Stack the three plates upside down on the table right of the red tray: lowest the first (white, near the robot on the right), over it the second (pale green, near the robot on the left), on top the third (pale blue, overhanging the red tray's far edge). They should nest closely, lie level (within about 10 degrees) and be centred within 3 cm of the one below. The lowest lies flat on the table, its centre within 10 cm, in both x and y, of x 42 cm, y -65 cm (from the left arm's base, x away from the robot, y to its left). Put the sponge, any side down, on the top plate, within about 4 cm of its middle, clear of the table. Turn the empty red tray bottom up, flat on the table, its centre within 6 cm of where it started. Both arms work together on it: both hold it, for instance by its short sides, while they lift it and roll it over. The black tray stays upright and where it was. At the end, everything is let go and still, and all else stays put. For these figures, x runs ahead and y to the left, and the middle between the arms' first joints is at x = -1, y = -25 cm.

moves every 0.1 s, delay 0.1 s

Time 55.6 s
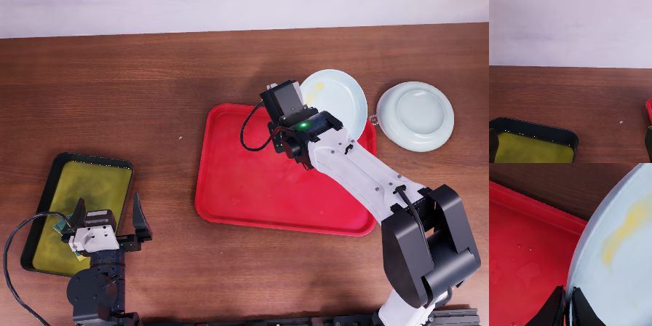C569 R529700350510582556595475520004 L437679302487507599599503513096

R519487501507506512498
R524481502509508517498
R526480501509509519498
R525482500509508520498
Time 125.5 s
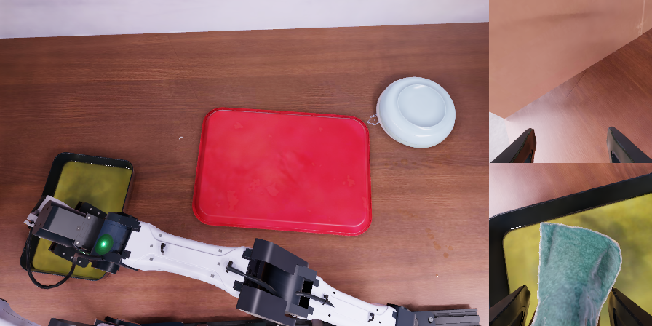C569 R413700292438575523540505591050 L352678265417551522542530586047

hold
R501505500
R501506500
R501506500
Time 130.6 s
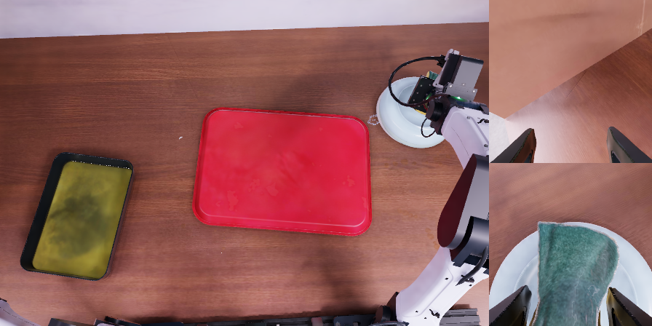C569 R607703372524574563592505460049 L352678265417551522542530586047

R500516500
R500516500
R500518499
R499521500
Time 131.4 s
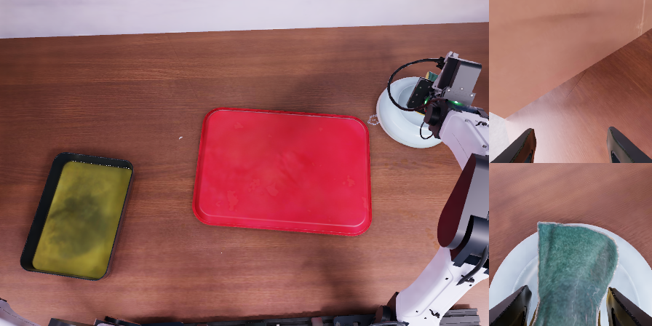C569 R607704372524572565592505460048 L352678265417551522542530586047

R499520499496500501500
R499520499496500501500
R499518499497500501500
R499513500
R499506500
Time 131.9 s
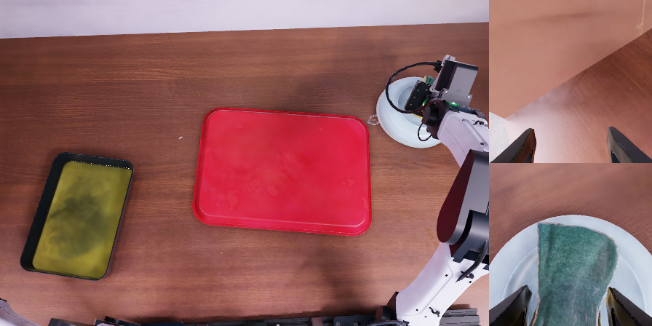C569 R607709372524574562591505460048 L352678265417551522542530586047

hold
hold
hold
R500501500500500500524
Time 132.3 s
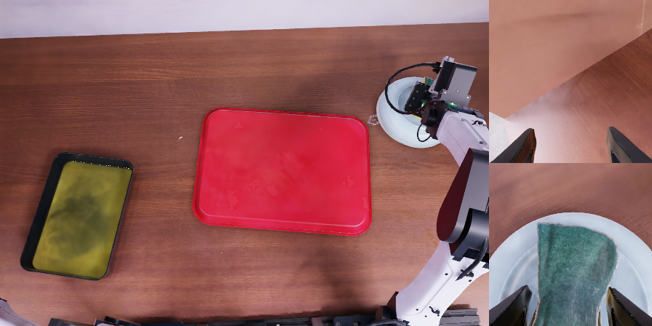C569 R607709372524574563591505460048 L352678265417551522542530586047

R500501500499500500524
R500501499499500500513
hold
hold
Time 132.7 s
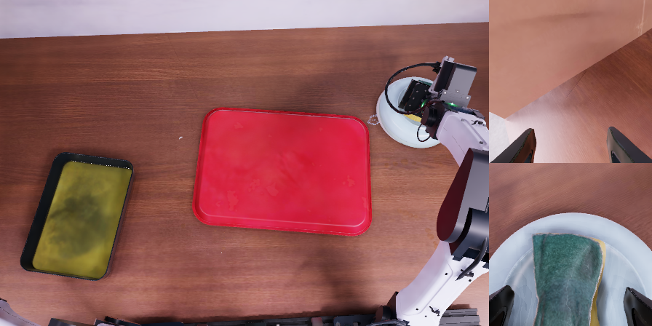C569 R607709372524574563591505460071 L352678265417551522542530586047

hold
R500492499
R500483499
R498462494
R497440491505500498500
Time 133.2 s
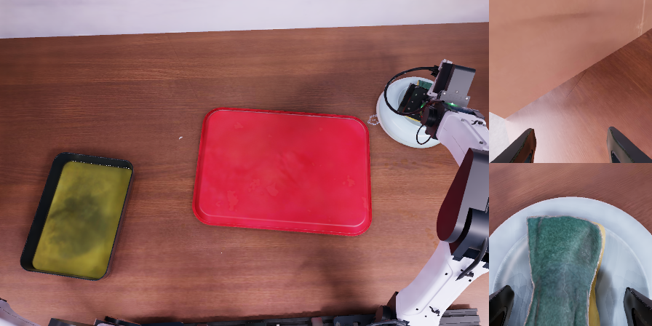C569 R606711367522581555591503459071 L352678265417551522542530586047

R498427493509500497500
R499425495511500497500
R499447498509500497500
R500465502507500498500
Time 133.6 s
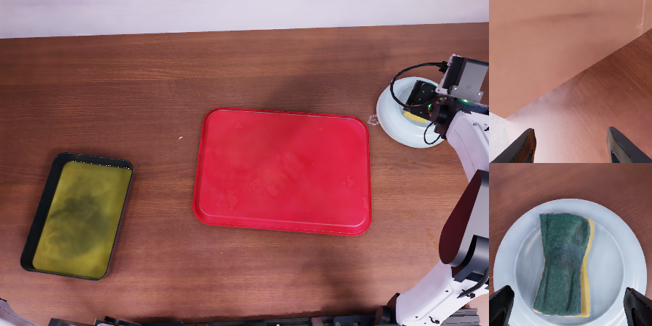C569 R605698364522578558591504460071 L352678265417551522542530586047

R501475504506500498500
R501476504506500498500
R501476503505500498500
R501476503505500499500
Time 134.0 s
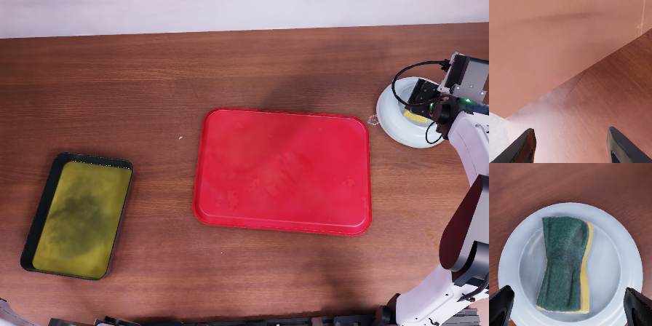C569 R605697364523578559591504460071 L352678265417551522542530586047

R501477504505500499500
R502481504505500499500
R501488503503500499500
R501495502
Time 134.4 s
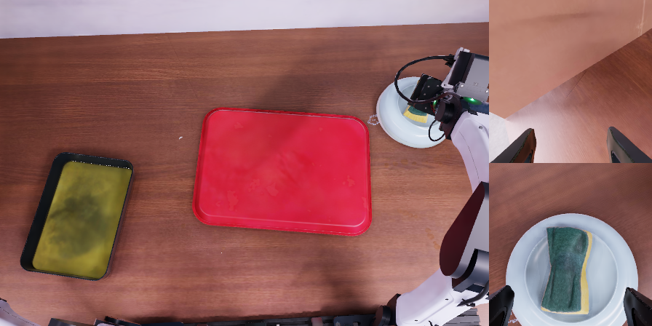C569 R605692365523575562591505460071 L352678265417551522542530586047

R501498502
hold
hold
R500502500
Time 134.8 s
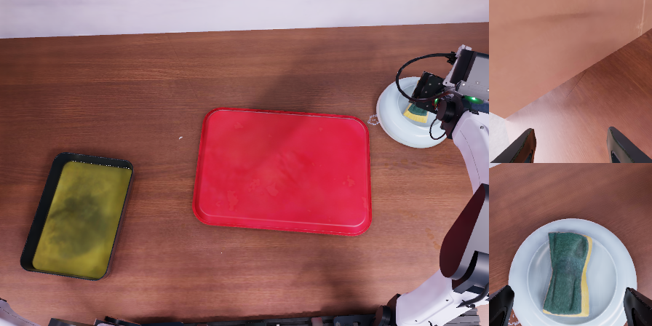C569 R605691365524574562591505460071 L352678265417551522542530586047

R500502500
R500502500
R500502500
R500502500
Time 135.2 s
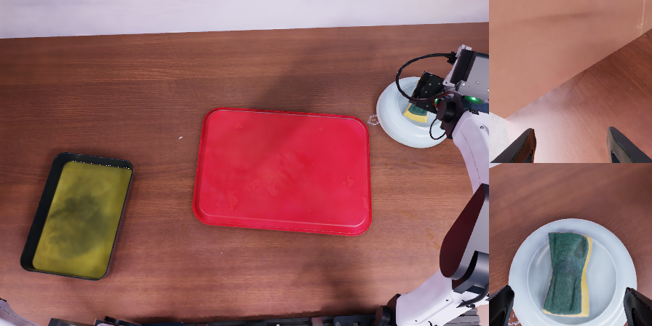C569 R605691365524574562591505460071 L352678265417551522542530586047

R500502500
R500502500
hold
hold
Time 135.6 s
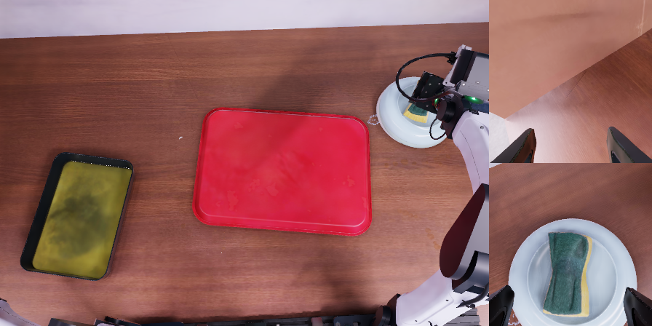C569 R605691365524574562591505460071 L352678265417551522542530586047

hold
hold
hold
hold
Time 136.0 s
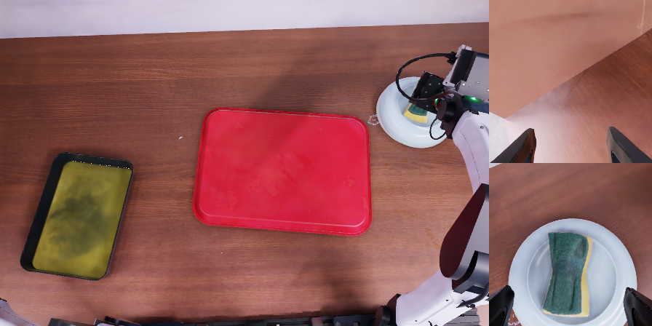C569 R605691365524574562591505460071 L352678265417551522542530586047

done
